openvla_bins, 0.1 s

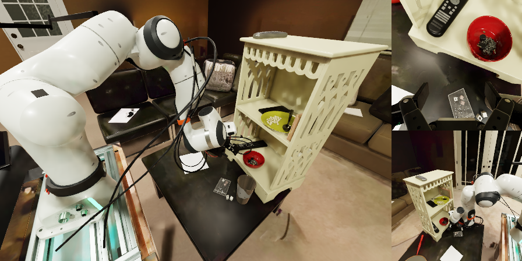R 194 120 902, 44 59 68, 66 30 -69, 88. Camera 832, -2 -81 -59

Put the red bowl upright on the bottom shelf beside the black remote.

128 128 128 128 128 128 255
